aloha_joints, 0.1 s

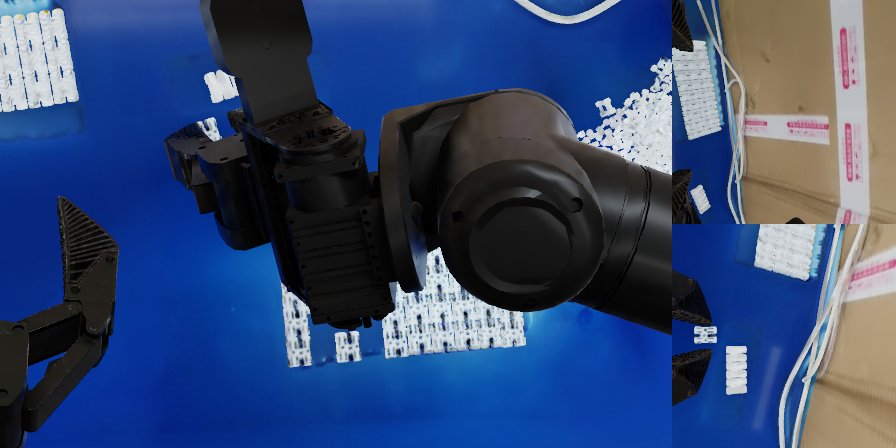R joints -20 -11 66 -89 -75 31 -65, 317 69 38, 41 9 -91, 21 -98 0, 23. L joints 58 9 5 -144 5 27 -5, 274 226 200, 81 -13 -58, -16 -99 -1, 95. Camera 158 180 847, 10 -22 -97, -14 -97 21
[1.012, 0.157, 0.093, -2.520, 0.094, 0.464, -0.086, 1.00, -0.354, -0.198, 1.154, -1.548, -1.309, 0.545, -1.138, 0.24]

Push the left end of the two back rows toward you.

[1.012, 0.157, 0.093, -2.520, 0.094, 0.464, -0.086, 1.00, -0.354, -0.214, 1.171, -1.556, -1.311, 0.516, -1.140, 0.24]
